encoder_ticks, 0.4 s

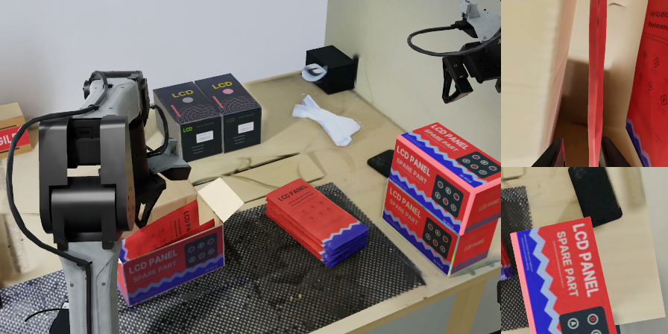R joints -13 77 97 -83 -5 -10, 277 -359 309, 46 -2 -89, -3 -100 1, 98. L joints -18 119 105 -75 0 49, 385 189 117, 2 0 -100, -92 -39 -2, 21. Camera -398 276 779, 76 -28 -59, -35 -94 0
1897,2925,3156,1104,1991,1932,98,1847,3399,3244,1191,2045,2609,21

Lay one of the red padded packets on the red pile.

1897,2925,3156,1104,1991,1932,98,1810,3450,3242,1227,2042,2598,22
